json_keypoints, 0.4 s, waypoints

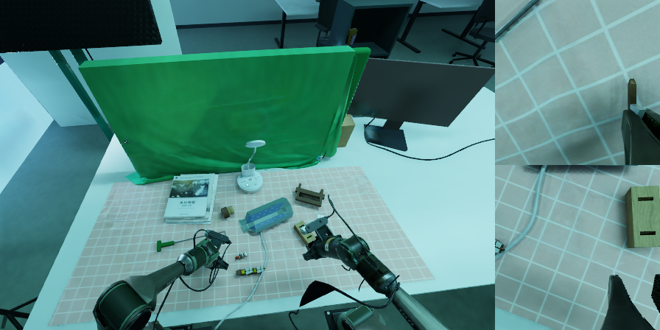R 222 -209 160, 40 15 -91, 36 -93 0, 28. L 236 167 44, 18 9 -98, -42 -89 -16, 4. Camera -42 31 916, 66 -4 -75, -8 -100 -2
{"right": {"points": [174.1, -227.7, 269.1, 212.9, -186.9, 160.4, 230.4, -231.5, 160.5]}, "left": {"points": [213.7, 156.4, 161.3, 230.7, 156.3, 41.9, 240.9, 178.1, 45.8]}}

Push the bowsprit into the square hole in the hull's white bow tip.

{"right": {"points": [174.2, -227.6, 269.1, 212.8, -186.4, 160.4, 230.6, -231.9, 160.5]}, "left": {"points": [203.1, 136.1, 165.5, 208.1, 137.3, 45.2, 224.0, 149.1, 47.6]}}
